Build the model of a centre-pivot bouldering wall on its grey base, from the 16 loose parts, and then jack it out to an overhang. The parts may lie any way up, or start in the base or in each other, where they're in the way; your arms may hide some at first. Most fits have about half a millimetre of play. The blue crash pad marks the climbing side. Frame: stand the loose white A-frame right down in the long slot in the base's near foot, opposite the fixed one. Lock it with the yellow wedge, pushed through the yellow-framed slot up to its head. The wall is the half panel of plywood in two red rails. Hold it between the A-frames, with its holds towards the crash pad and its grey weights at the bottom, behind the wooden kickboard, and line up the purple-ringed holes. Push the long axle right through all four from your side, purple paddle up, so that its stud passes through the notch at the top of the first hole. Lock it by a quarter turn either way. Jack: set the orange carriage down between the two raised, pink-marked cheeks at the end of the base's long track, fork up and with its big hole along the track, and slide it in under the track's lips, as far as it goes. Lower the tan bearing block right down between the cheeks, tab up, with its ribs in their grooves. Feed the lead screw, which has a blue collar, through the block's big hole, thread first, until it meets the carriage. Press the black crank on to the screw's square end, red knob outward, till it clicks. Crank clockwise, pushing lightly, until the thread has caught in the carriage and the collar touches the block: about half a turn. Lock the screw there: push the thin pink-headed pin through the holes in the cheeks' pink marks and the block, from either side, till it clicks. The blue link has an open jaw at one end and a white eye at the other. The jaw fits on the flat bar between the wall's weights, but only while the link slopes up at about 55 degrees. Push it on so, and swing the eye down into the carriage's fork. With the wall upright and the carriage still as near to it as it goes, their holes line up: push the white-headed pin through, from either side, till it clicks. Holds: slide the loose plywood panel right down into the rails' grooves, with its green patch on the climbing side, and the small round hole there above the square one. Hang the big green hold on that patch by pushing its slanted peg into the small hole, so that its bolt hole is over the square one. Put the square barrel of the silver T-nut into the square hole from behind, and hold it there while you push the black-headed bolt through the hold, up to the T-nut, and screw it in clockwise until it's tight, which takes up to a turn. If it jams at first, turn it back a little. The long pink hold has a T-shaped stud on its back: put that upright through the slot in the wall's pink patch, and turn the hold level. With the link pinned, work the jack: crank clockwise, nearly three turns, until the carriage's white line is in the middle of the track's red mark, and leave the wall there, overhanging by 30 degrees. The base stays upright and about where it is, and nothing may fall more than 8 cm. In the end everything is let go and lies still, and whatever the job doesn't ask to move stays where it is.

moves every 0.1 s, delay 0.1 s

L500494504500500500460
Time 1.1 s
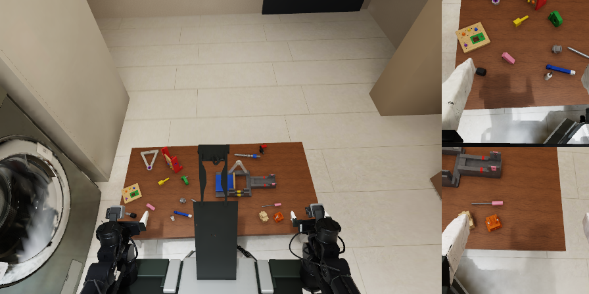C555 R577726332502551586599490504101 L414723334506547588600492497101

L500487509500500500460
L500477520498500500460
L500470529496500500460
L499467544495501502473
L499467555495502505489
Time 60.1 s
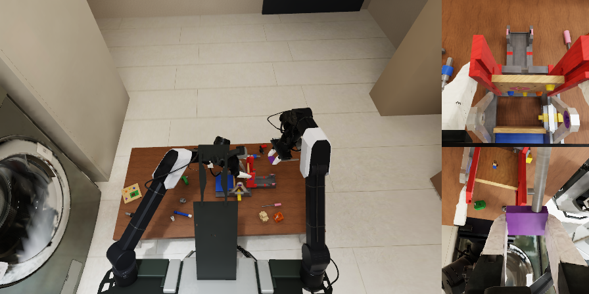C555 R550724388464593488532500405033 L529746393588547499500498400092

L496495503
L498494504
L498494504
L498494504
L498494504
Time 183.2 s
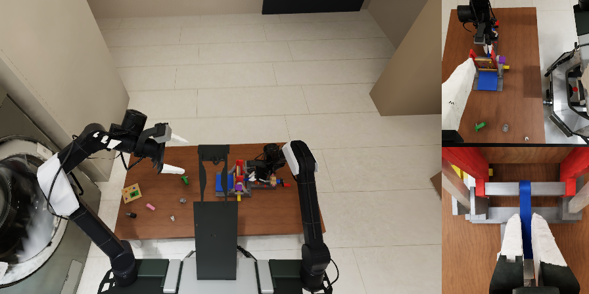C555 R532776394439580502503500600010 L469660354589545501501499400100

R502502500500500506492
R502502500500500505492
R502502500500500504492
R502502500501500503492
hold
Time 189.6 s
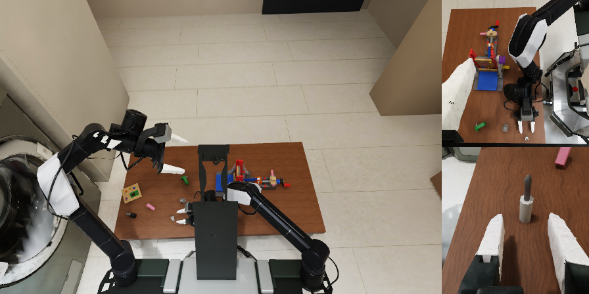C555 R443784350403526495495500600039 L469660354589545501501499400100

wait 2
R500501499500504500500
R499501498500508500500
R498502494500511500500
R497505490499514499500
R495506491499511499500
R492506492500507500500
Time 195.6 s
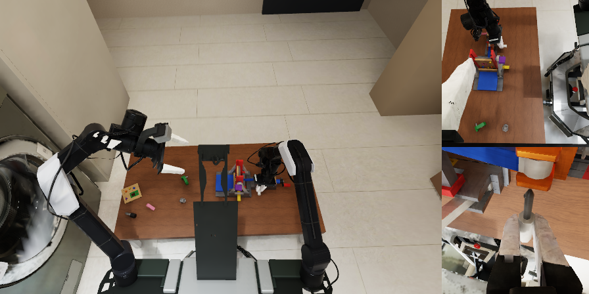C555 R542778377474593476596527498012 L469660354589545501501499400100

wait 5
R500500501
R501500502
R501500503
R501500504
R501501503
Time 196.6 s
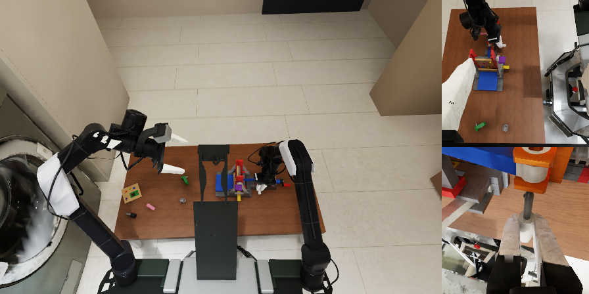C555 R542778379473593476596527498012 L469660354589545501501499400100

R500501503
R500501502
R500501502
R500501502
R500501502
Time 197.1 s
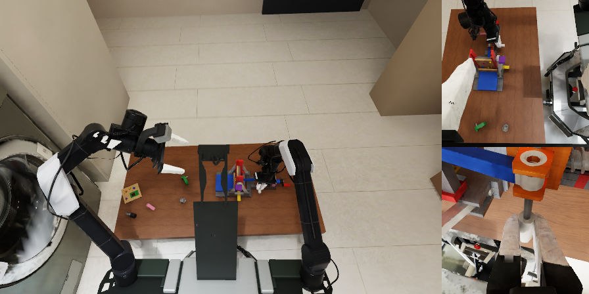C555 R542778380473593476596527498012 L469660354589545501501499400100

R500500502
R500500502
R500501503
R500501504
R500501505
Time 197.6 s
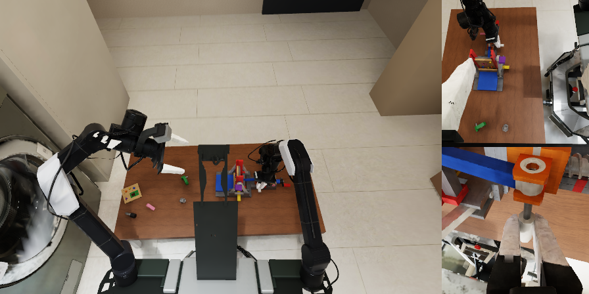C555 R542778381474593476596527498012 L469660354589545501501499400100

R500501505
R500501505
R500501505
R500500503
hold
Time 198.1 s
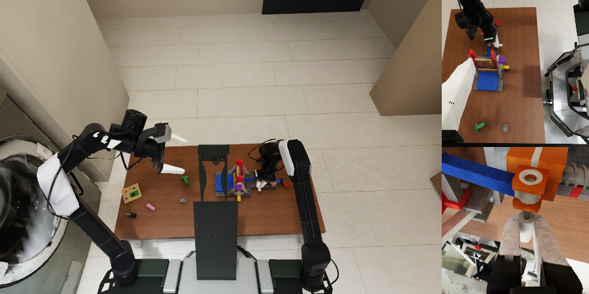C555 R542778382474593476596527498012 L469660354589545501501499400100

hold
hold
R500500503501500500507
R500500505
R500500507
R500501509
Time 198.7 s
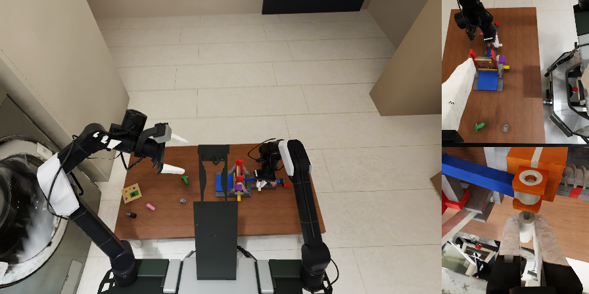C555 R543778384474593476596527498013 L469660354589545501501499400100

R500501509502500499500
R500501508
R500500506
R500500506
R500501504
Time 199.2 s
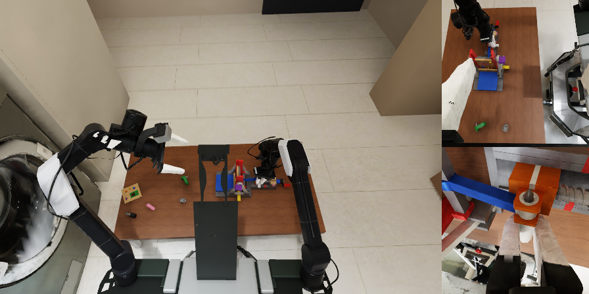C555 R543778387474594477596526498013 L469660354589545501501499400100

R500500502
R500500502
R500501502
hold
R500500502
R500500502
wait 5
R500500501501500500515
R500500501501500500515
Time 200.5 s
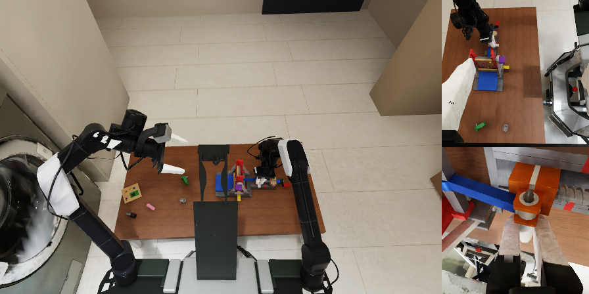C555 R542778387474594477596526498015 L469660354589545501501499400100

R500500500500500500509
hold
R502493501 L501497507501498499500
R504485502 L502496514502495498500
R507474505 L501491528505490497500
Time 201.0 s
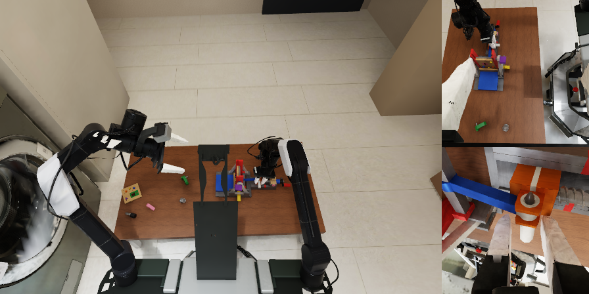C555 R543777388474594478597526498026 L469659356590544504504500400100

R508465506 L500488538507486496500
R506458506499507504500 L496484551511481496500
R502454506499515508500 L492482558512479496500
R500451507500524512500 L485479560514478496500
R498450508501529516500 L480478559515478497500
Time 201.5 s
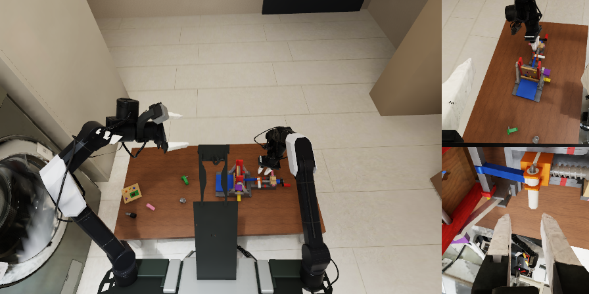C555 R545757394461591486591536480026 L467651381586533539535517408100

R499453503500527517500 L474476555516478498500
R499457498498523517500 L471474553516478499500
R499465494497518515500 L467473548517479500500
R500471493497514513500 L464472546518479501500
R499478491497511511500 L460470541519479503500
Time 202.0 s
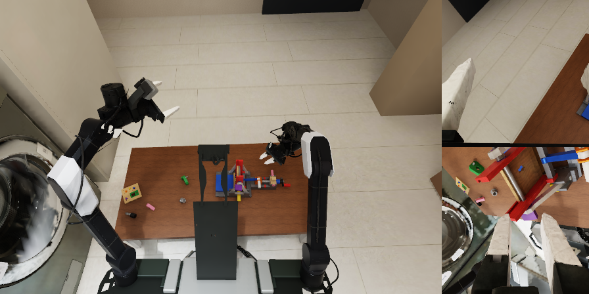C555 R543738397437577507565557451026 L454639404568516571563537432100

R499482491497509509500 L458468536519480505500
R499489491497507507500 L456467530520480506500
R499494492497505506500 L455465527521480507500
R499498492497502504500 L454465520521481510500
R499500493497500502500 L454465516521481511500
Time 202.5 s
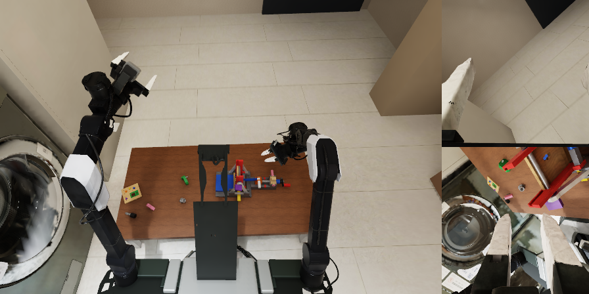C555 R543731395429569515550565443026 L431619421537488592575562478100

R499500495 L455463510521480513500
R499500495 L456463506521480515500
R498500495 L457464500521480518500
R498500495 L458466497520480520500
R499501496 L458470494518479522500
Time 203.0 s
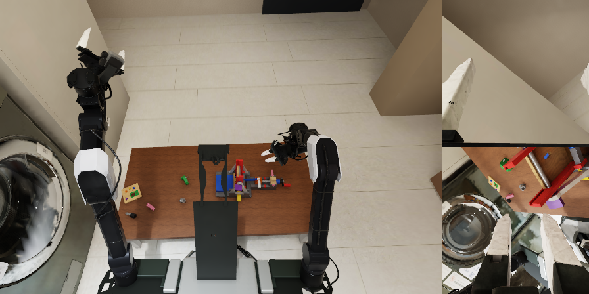C555 R543731395429568515550565442026 L409600423513459590555579528100

R499501497 L458474492517478524500
R499500498 L450488495511476524500
L443500499507475522500
L437517507499477514500
L433531513494480507500
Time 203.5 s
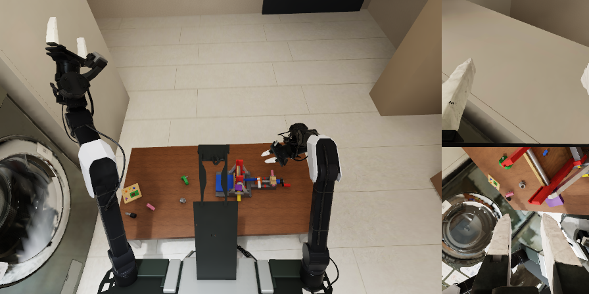C555 R543731394428568514550564442026 L385594421499445584506583555100

L435541514490483501500
L438546515489485497500
L445551515487487494500
L450555515486488492500
L456559513486490490500
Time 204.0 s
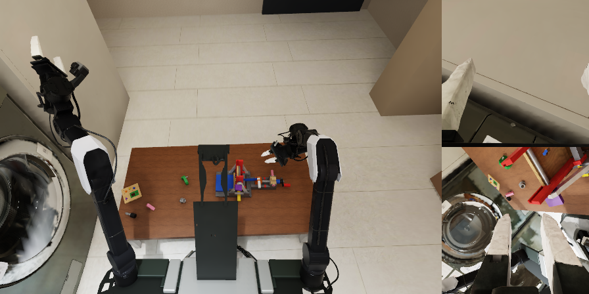C555 R543731394428568514550564442026 L358616428475463590497593537100

L461562513486492489500
L467567512484493489500
L471569511484493488500
L477571509484494488500
L482572508483496488500
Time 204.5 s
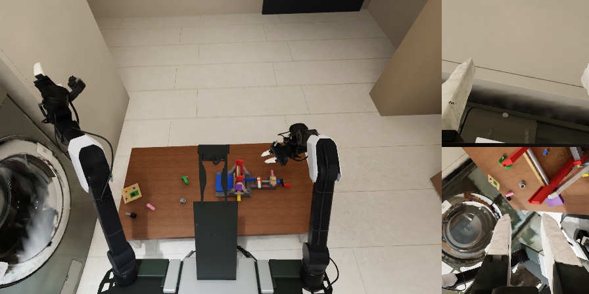C555 R543731394428568514550564442026 L342647432459493591511599513100

L488574505482496488500
L492574504483497488500
L499574501483498488500
L502575499482498488500
L508574496481499488500
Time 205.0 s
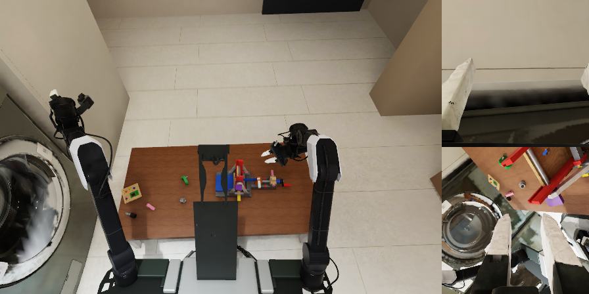C555 R543731394428568514550564442026 L339682433456528586529594484100

L511573494481499489500
L516571491481500489500
L520571489481501489500
L523568485481502489500
L526567482480502489500
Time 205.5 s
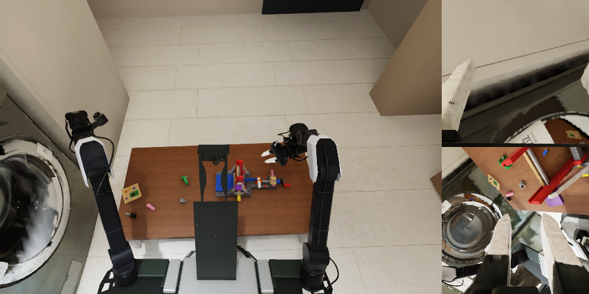C555 R543731394428568514550564442026 L347716427464560571544578456100

L529564478480502490500
L532562477480503490500
L534559473479504490500
L534557471479504490500
L536554467480504491500
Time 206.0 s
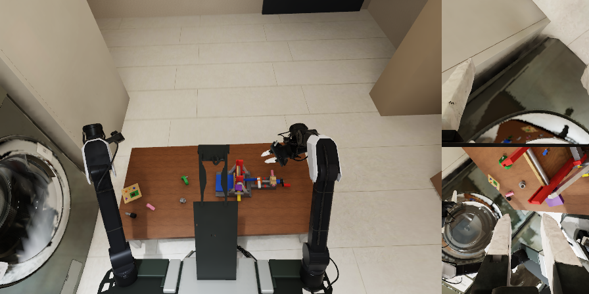C555 R543731394428568514550564442026 L361744414479586547552550431100

L537552465479505491500
L539550461479506491500
L538547460479506491500
L524530474487504494500
L509512491495502498500
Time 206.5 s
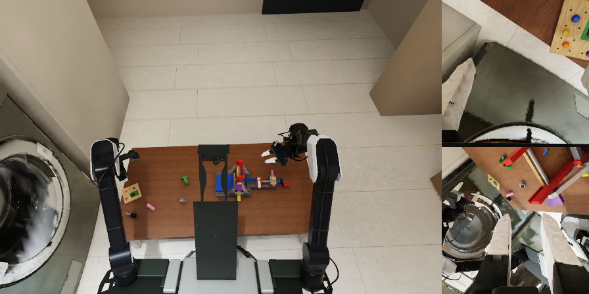C555 R543731394428568514550564442026 L378766396494598517550518416100

L501502499
hold
hold
L512515487494502498500
L524530472487505495500
L525538471486505494500
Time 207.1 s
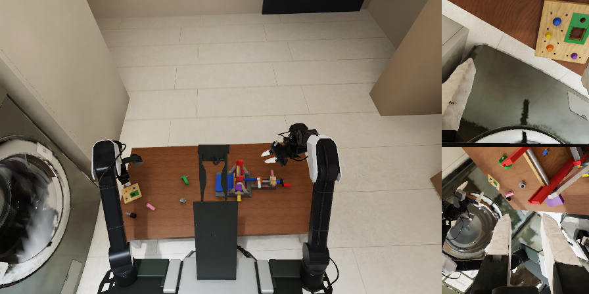C555 R543731394428568514550564442026 L381770392497599511548512413100

L518539476489504496500
L509529487494503498500
L505521494498501499500
L502511498
L502505498
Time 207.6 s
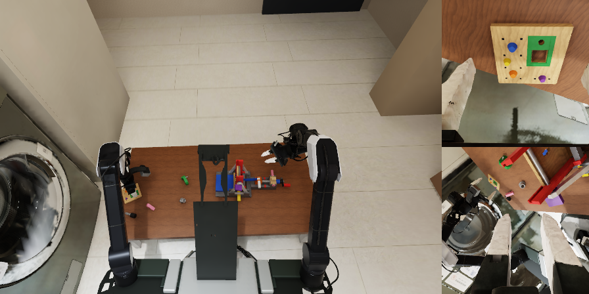C555 R543731394428568514550564442026 L385782386500600502545502410100

L501502498
L501502499
L501502499
L501502499
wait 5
L500506501
L500511502
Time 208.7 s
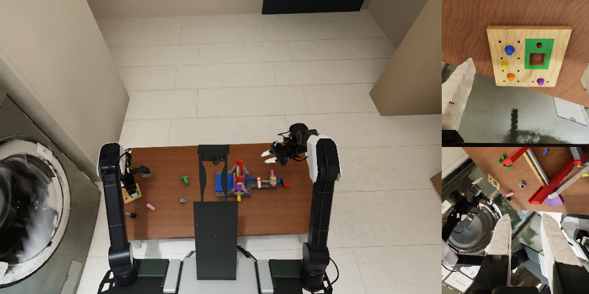C555 R543731394428568514550564442026 L386783386501600502545501411100

L500519500
L500523499
L500520500
L500515500
L500506502500500500460
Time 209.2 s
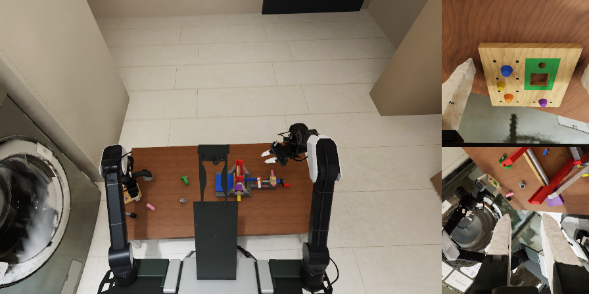C555 R543731394428568514550564442026 L386791385501600501545501411100

L499501503500501500460
L500499503500501500460
L500499502500500500460
L500499501500500500460
L499499501501500500460
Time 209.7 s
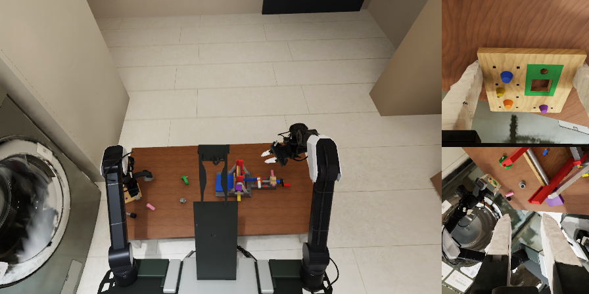C555 R543731394428568514550564442026 L386793386501600501545500410083

hold
hold
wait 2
L500492500
L499484499
L505474506502500499490
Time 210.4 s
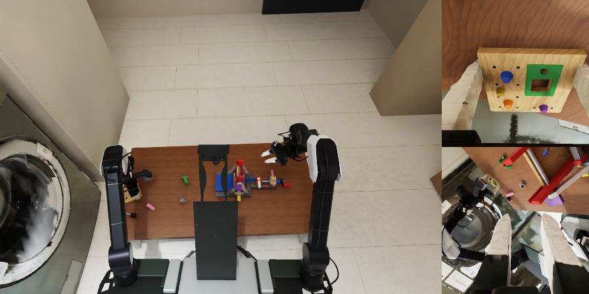C555 R543731394428568514550564442026 L386790386501600501545500410083

L510468513504500498490
L529474526509501493490
L545481539513502489490
L557486540514504486490
L560486539514504485490
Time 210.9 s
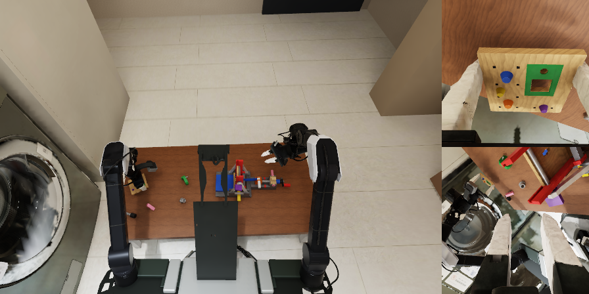C555 R543731394428568514550564442026 L401781397515598514544506411083

L562483534513504484490
L564481532512504483490
L564479527511504483490
L565477525511505483490
L566474519509506482490
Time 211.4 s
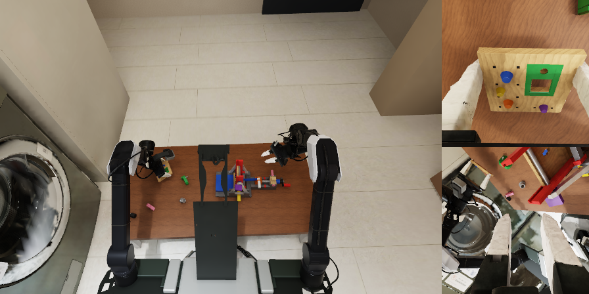C555 R543731394428568514550564442026 L433773411544585530543510410083

L566471515508506481490
L565469511508506481490
L565468507507507481490
L564466502506508480490
L563464499506508480490
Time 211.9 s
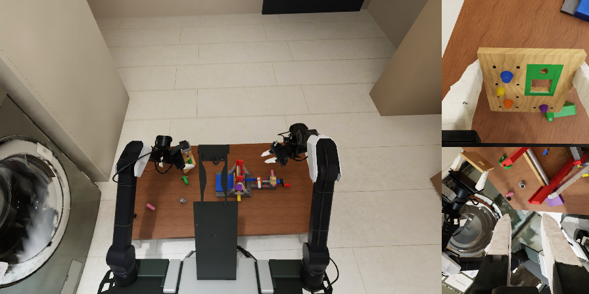C555 R543731394428568514550564442026 L465758415572561532536505407083

L561464494505509481490
L560462490504510481490
L558459486503510481490
L555459483502511481490
L553458478502512481490
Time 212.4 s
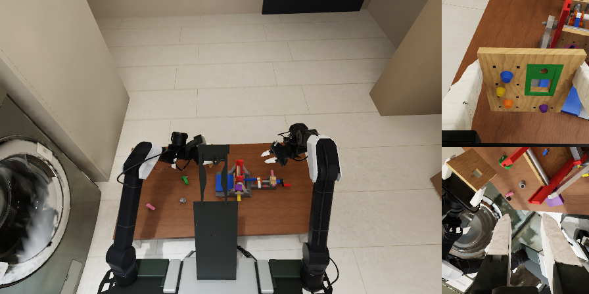C555 R543731394428568514550564442026 L490741410591535523524500403083

L551458476502513481490
L546461472501513482490
L541465472501513483490
L531484475501511487490
L523500479501508490490
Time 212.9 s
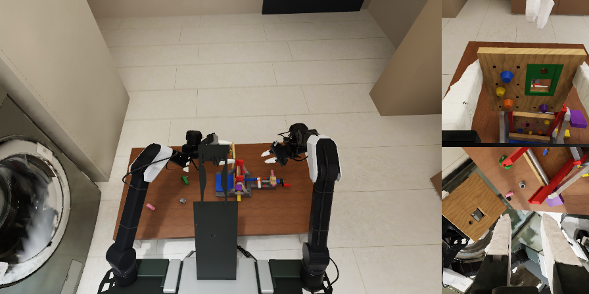C555 R543731394428568514550564442026 L513721397600502501501498400083

L512515488499504495490
L505521494
L501517498
L499513500
L498507501
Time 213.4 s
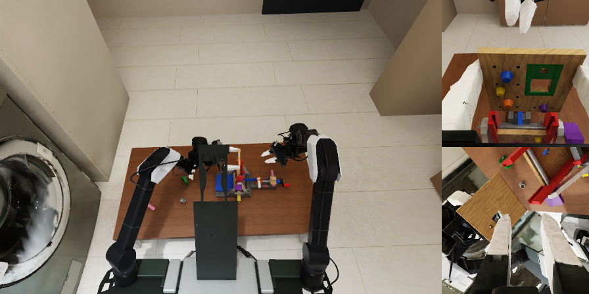C555 R543731394428568514550564442026 L517728393600498497497497400083

L499503501
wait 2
L500501501
L500502501
L499505501
L499505502
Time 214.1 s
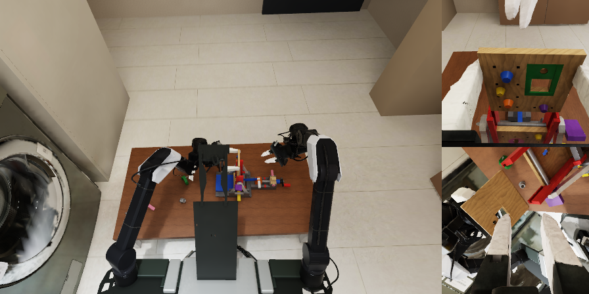C555 R543731394428568514550564442026 L516730393600498497497497400083

L499506502
L499505501
L499504501
L500503501
L500504501
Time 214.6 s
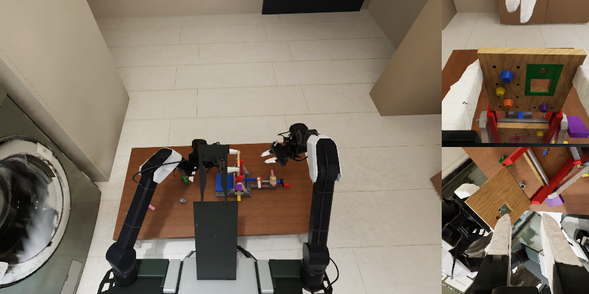C555 R543731394428568514550564442026 L516732394600498497497497400083

L500505501
L500507500
L500509499
L500506500
L500503500
